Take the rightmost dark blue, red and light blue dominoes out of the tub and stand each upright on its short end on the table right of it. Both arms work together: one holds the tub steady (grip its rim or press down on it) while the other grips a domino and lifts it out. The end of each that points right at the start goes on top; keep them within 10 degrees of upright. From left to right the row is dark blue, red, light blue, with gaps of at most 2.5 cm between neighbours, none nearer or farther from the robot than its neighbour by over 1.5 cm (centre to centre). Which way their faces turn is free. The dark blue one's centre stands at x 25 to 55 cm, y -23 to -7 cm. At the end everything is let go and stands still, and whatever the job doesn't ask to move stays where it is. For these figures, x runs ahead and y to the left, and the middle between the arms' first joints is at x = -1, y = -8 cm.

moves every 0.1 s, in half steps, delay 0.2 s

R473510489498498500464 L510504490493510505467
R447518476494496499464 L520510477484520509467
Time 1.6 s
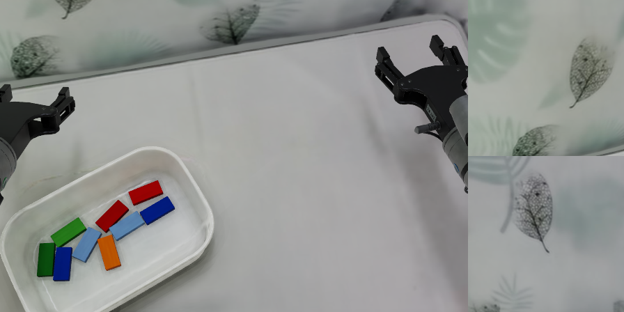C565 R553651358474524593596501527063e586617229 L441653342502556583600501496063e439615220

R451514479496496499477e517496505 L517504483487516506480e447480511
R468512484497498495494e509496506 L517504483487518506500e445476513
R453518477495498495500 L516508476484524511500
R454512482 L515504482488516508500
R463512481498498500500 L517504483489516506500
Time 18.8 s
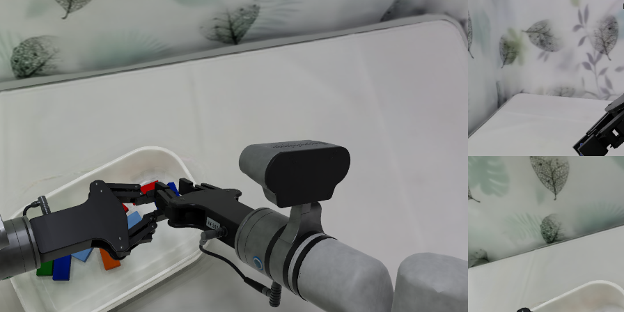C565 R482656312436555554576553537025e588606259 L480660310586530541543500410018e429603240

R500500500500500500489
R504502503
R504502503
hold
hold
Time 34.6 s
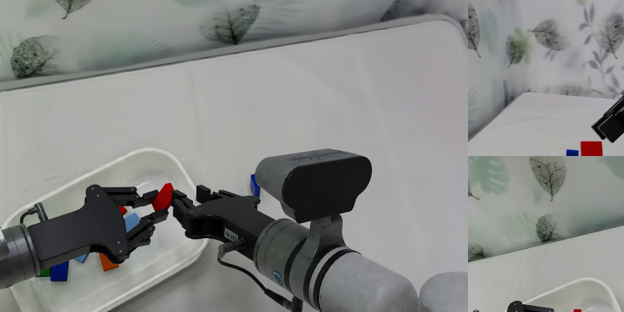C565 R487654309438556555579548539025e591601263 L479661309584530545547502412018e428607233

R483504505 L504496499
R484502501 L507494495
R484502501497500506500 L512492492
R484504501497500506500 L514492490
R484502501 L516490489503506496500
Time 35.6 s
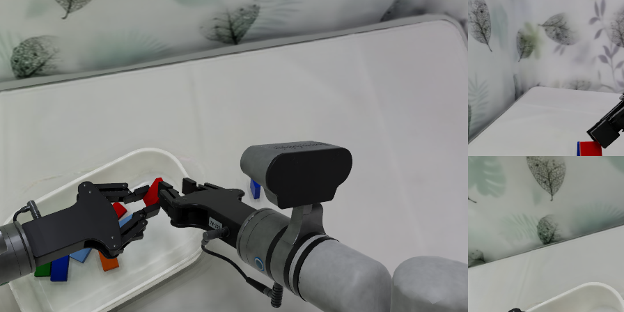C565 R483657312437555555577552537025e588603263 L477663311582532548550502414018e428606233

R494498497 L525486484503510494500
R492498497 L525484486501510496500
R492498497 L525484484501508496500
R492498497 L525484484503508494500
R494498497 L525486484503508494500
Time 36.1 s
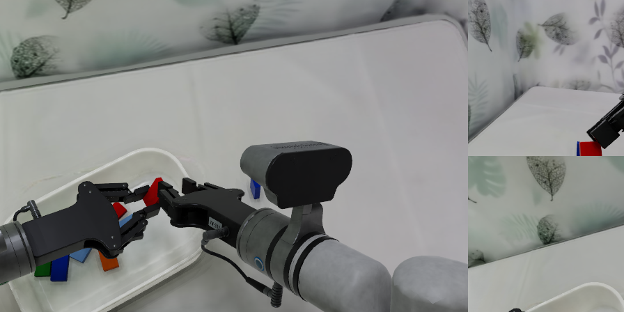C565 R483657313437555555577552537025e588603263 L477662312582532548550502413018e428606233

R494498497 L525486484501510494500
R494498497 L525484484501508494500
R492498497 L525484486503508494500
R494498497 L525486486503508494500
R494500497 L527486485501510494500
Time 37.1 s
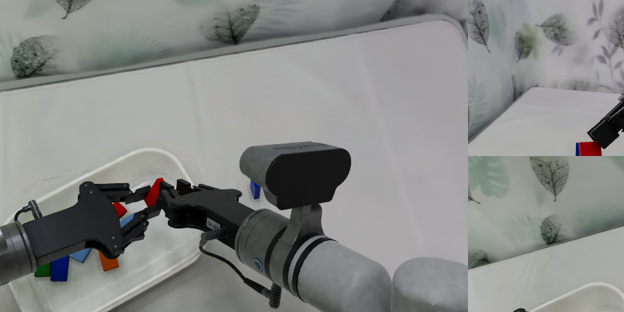C565 R481656312435553554576553538004e588603263 L477662311582532547549503413018e428606233

R507504505 L518486491503506496500
R505504505 L516486491503506496500
R505504505 L516486491501506496500
R505504505 L518486491501506496500
R505504505 L516488491503506496500
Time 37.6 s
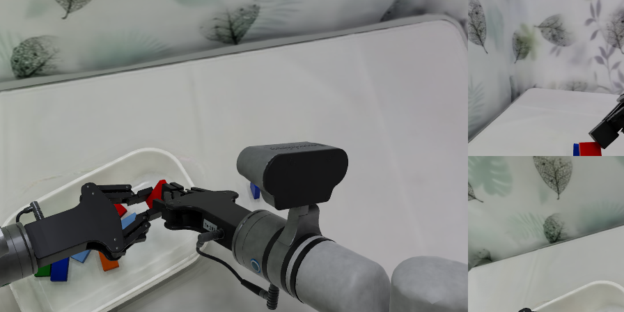C565 R481656311435554554576553538003e588603263 L478662311583531547549502413018e428606233

R506506503 L516488489503506494500
R506506503 L516488489501506494500
R505504505 L516486491501506496500
R505504505 L516486491503506496500
R505504505 L516486491503506496500
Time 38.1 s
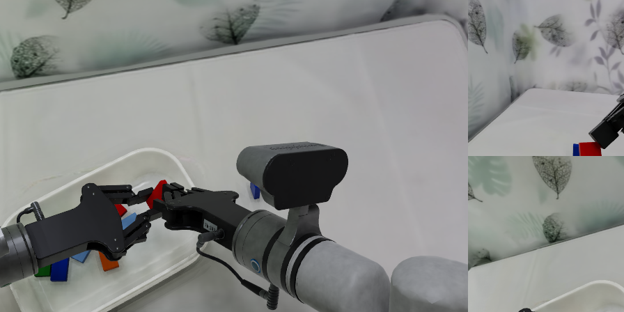C565 R481656311435554554576553537002e588603264 L478662311583531547549502413018e428606233

R506504503 L516488489501506496500
R506504503 L516488489501506496500
R506506503 L516488489501506496500
R506506503 L516488489503506496500
R505506505 L516488489503506496500
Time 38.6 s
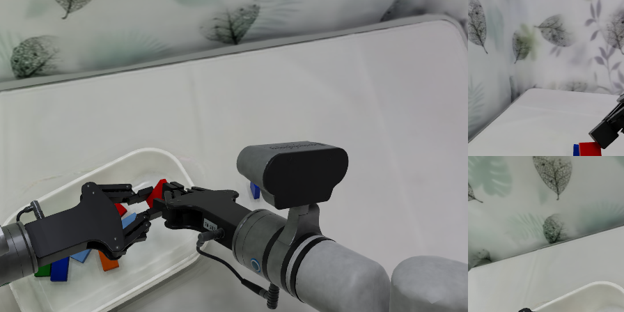C565 R481656312435554554576553538002e588603264 L478662311583531547549502413018e428606233

R505506505 L516488491501506496500
R505506505 L516488491501506496500
R505506505 L516488491501506496500
R523486486500502500530 L516488489503506496500
R542468467500502500530 L516488489503506496500
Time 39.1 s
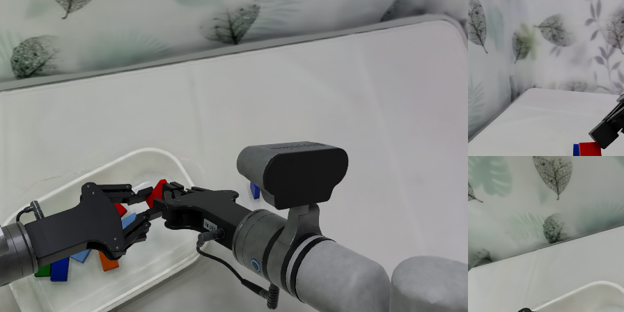C565 R481656311435554554576553538002e588603263 L478662311583531547549502413018e428606233

R529476477500500500520 L509494494
R513496496 L502500498
hold
hold
hold
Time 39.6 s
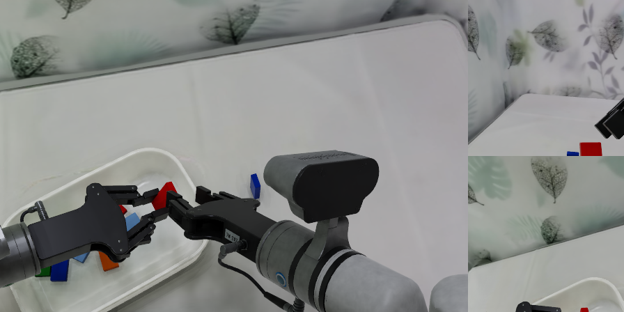C565 R487652308436554554576553537032e593602262 L480660310584529545546503411018e428607233

hold
R491506506
R484512511
R480510511
R482506507
R485504505
R487504506
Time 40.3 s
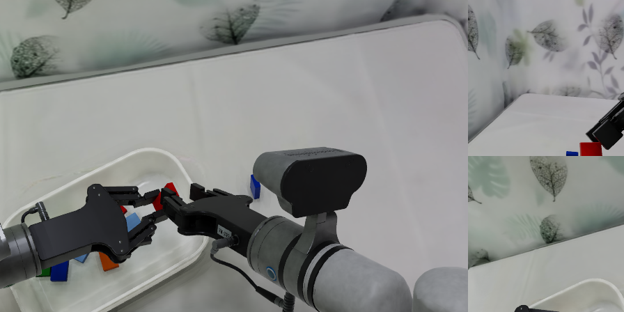C565 R485654310436555554577552537032e591602263 L480660309584529545546503411018e428607233

R487504506
R489504506
R489504504
R489504504
R491502503
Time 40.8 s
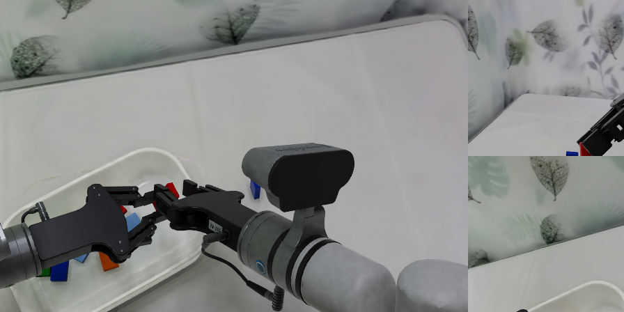C565 R483656311436555554577552537032e588603263 L480660309584529545546503411018e428607233

R494498501
R496498499
R496498499
hold
hold
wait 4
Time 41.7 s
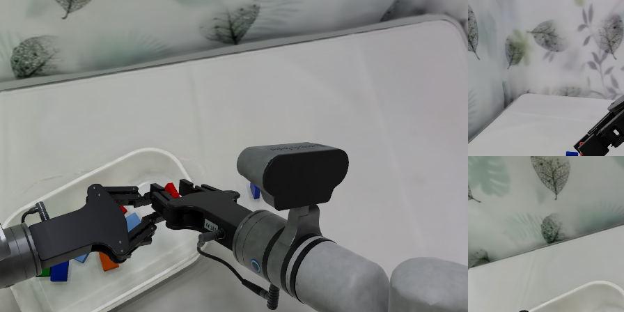C565 R481656312436554554576553537032e587603263 L480660309584529545546503411018e428607233

R500498502500500500474
R500500500500500500474
R500500500500500500484
hold
hold
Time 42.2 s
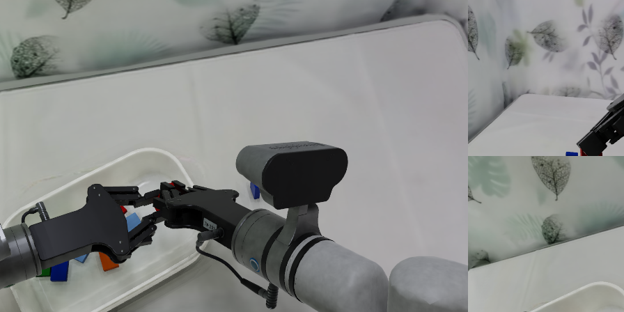C565 R481656312436554554576553537007e587603263 L480660309584529545546503411018e428607233

hold
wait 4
L500500500500500500514
L500500500500500500512
L500500500500500500508
hold
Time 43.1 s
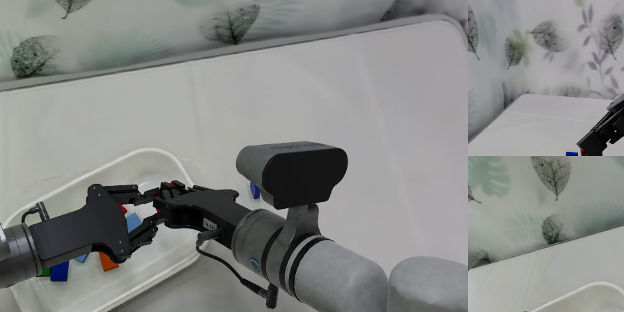C565 R481656312436554554576553537007e587603263 L480660309584529545546503411029e428607233

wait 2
R506494499 L487496494
R513486498 L474492487
R528486505501502496500 L462494487495498507500
R539490511503504492500 L457498490489496514500
R545502520507506483500 L461506491486496524500
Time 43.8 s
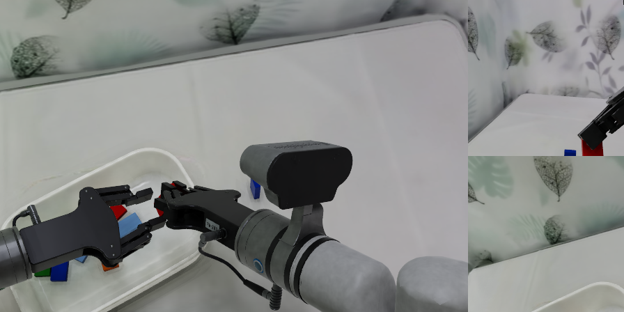C565 R483654311436555554576553537007e589602264 L476659308584531544546501411030e425606230

R550516527508506475500 L467510494482496531500
R548520527511506473500 L470510497482496535500
R548518527511508473500 L470512497482496535500
R546518526511508473500 L470512497482496535500
R546520526510506475500 L470510499482496535500
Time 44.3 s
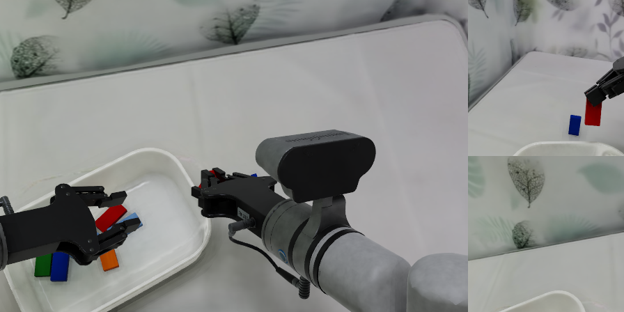C565 R494656316449561561586536536007e589599267 L470660307573555541550498413030e419605223

R548520525510506475500 L471506503484498536500
R550518525511508473500 L473506503482498535500
R545522522511508473500 L473506501482498533500
R543526520511506473500 L473504501482498533500
R532540514507504483500 L473504501482498531500
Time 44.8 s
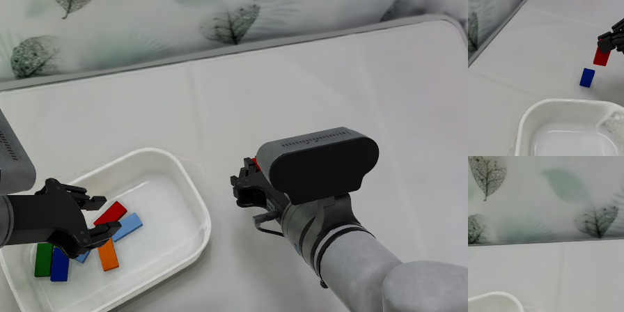C565 R508662324470564570594509532007e585599268 L463663306548583529555498417030e414596230

R521546510503502492500 L479500502487500528500
R513544504 L481502503488500522500
R506534503e500520480 L486502501491500517500
R500530500e498520479 L487500502494498513500
R498526498 L490500500494498511500
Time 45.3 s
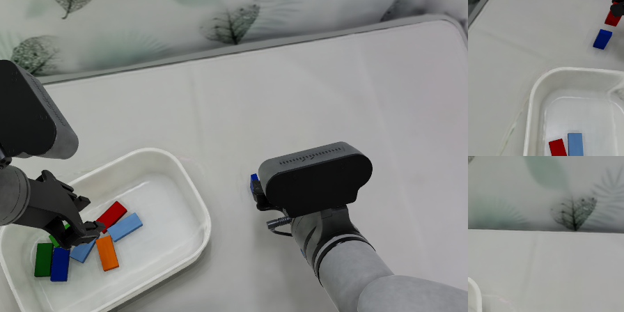C565 R513671326476564573595500531007e583601267 L458664306529594519557499418030e415590242

R498520498 L492500501494500509500
R500516498 L496502499495500507500
R500514498 L496502499497500506500
R500512500 L496500499497500506500
R500512500 L494500499497498506500
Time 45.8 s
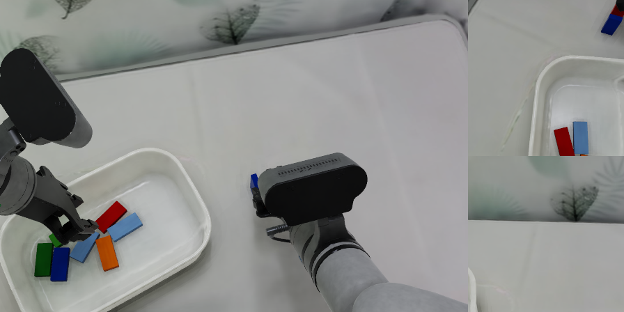C565 R513677326476564573595500531007e582604264 L456664307521597514558499418030e417588247

R500512500 L496500499497498506500
R500510500 L496502499
R500506500
hold
R500504498
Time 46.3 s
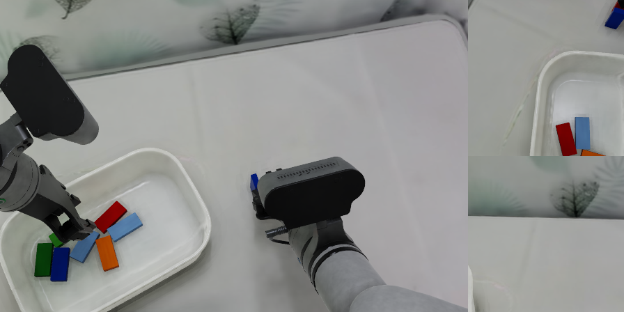C565 R513679326476564573595500531007e581605263 L456664307518598513559500419030e418587249

R501504496
R501504496
R503504496
R503504496
R503504496
R502504498
R502504498
R502504498
R502504498
R502504498
R502502498498500500514
R502502498498500500514
R500498500502500500510
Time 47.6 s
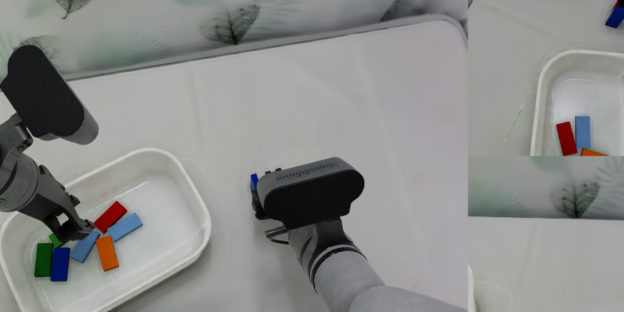C565 R513680326476565573595500531010e581605263 L455664307518598513559500419030e419587249

R497494504
R497496504
R497494504
R495494503
R499482496
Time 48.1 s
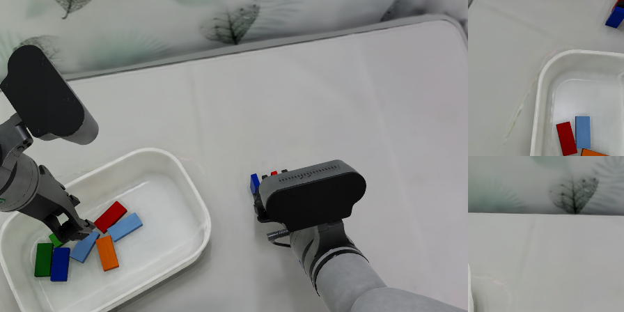C565 R514680326477565573595500530020e582605263 L455664307518598513559500419030e419587249

R500470490
R499454484
R496442479500500500500
R469448482499490506500
R447458489499484508500
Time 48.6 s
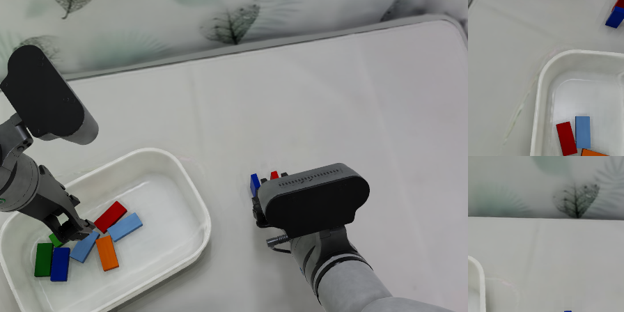C565 R512672321476565572595501531020e583604263 L455664307518598513559500419030e419587249

R443464490499484508500e498492510
R435474486498482512500e497496506
R434490484496480511500
R439494487498482510500
R462492495501490506500
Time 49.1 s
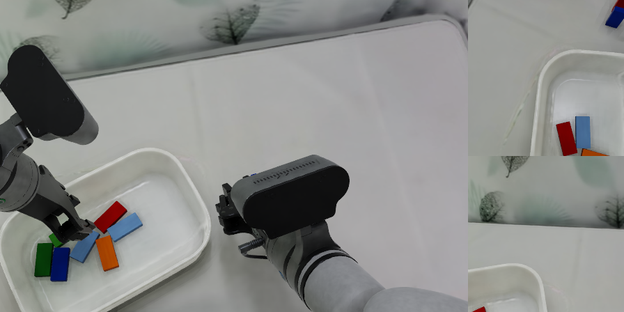C565 R499667316461565565589509544020e583602266 L455664307518598513559500419030e419587249

R475506502501494504500
R479518506
R483520505
R482514501
R485510503502496500500
